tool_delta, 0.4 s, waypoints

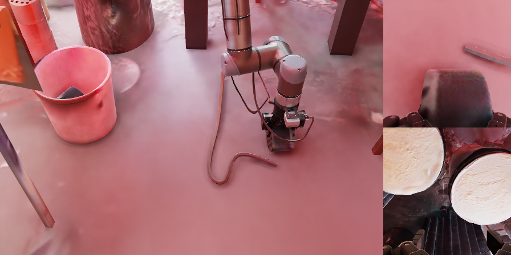R 709 46 1810, 5 89 46, -99 0 11, 87. L 278 1146 933, 0 100 1, -100 0 -7, 75. Camera 1205, -2 76 64, 100 2 0

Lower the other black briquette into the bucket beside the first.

R500500500500500500501 L504500489500501500459
